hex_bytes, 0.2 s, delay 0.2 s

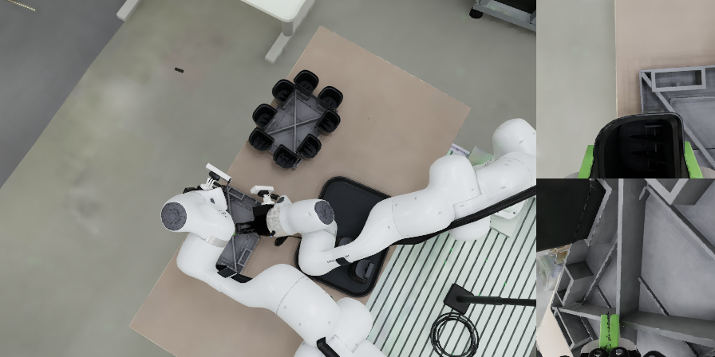R -107 1489 175, -77 63 -9, 62 78 10, 0. L -168 1439 270, 16 94 30, 88 0 -47, 62. Camera 1528, 0 97 23, 100 0 0

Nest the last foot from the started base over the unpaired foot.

80072B7927F4808809FFF8687F76D37FB8107FCBF6
